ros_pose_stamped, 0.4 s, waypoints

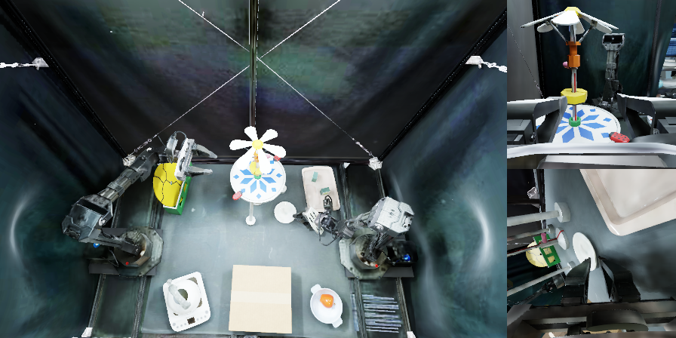R 154 -197 18, 41 66 -63, -35 -52 -78, 13. L 244 139 353, -18 -98 8, -98 18 1, 54. Camera -204 -2 1250, 43 0 -90, 1 -100 1
right_pose: {position: {x: 0.1540, y: -0.1974, z: 0.0177}, orientation: {x: -0.865, y: 0.259, z: -0.113, w: 0.416}}
right_gripper: {position: 0.0129}
left_pose: {position: {x: 0.2442, y: 0.1390, z: 0.3531}, orientation: {x: 0.439, y: -0.517, z: 0.468, w: 0.567}}
left_gripper: {position: 0.0540}

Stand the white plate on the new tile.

right_pose: {position: {x: 0.1498, y: -0.2000, z: 0.0150}, orientation: {x: -0.868, y: 0.248, z: -0.111, w: 0.415}}
right_gripper: {position: 0.0134}
left_pose: {position: {x: 0.2442, y: 0.1390, z: 0.3533}, orientation: {x: 0.438, y: -0.518, z: 0.469, w: 0.566}}
left_gripper: {position: 0.0551}
